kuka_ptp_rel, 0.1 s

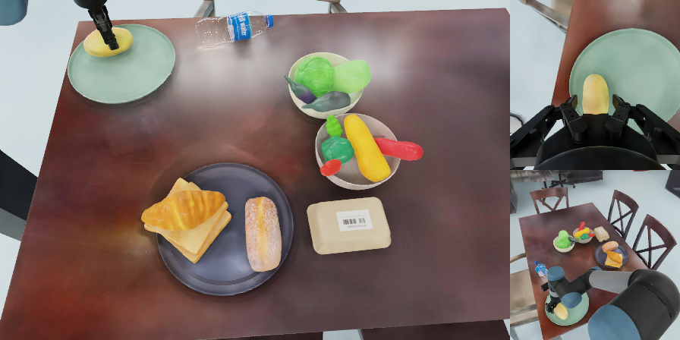R joints -164 -80 124 -133 -82 -5, 389 282 60, -6 13 -99, 35 -93 -14, 72. Camera 702 -400 630, 4 45 -89, 100 -6 1

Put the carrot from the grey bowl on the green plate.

PTP_REL {A1 -0.82, A2 -1.88, A3 -1.16, A4 2.11, A5 -0.02, A6 0.79}
GRIP(69.9)
